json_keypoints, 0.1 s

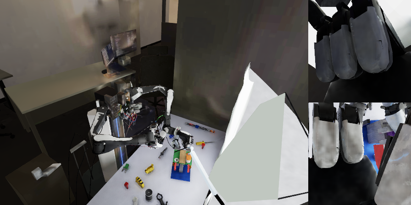R 342 58 248, 43 90 5, 29 -19 94, 40, tips 33 106 75, 35 41 81, 22 77 10, 38 76 -3, 52 74 -17. L 475 64 170, 28 -88 39, 95 32 5, 39, tips 32 -100 75, 33 -36 78, 21 -71 12, 36 -70 -1, 51 -70 -13. Camera 782 -809 1092, -45 72 -53, 85 53 0
{"right": {"points": [290.1, -50.4, 242.4, 333.0, 63.5, 220.2, 350.6, 52.0, 276.3], "thumb": [33.3, 106.1, 75.5], "index": [35.2, 41.3, 81.0], "middle": [22.3, 77.3, 9.8], "ring": [38.3, 75.7, -3.1], "little": [51.8, 74.1, -17.4]}, "left": {"points": [441.4, 169.0, 123.3, 502.5, 73.0, 171.4, 446.5, 54.1, 168.4], "thumb": [32.1, -100.5, 75.2], "index": [33.0, -35.5, 77.7], "middle": [21.3, -70.9, 11.7], "ring": [35.5, -69.9, -0.6], "little": [51.1, -69.6, -12.6]}}

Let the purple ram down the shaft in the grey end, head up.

{"right": {"points": [271.9, -26.9, 235.9, 319.1, 83.9, 210.6, 341.7, 71.8, 259.2]}, "left": {"points": [439.8, 186.2, 142.8, 504.0, 92.0, 192.4, 442.1, 70.5, 188.2], "thumb": [32.0, -100.9, 75.3], "index": [33.0, -35.9, 77.6]}}
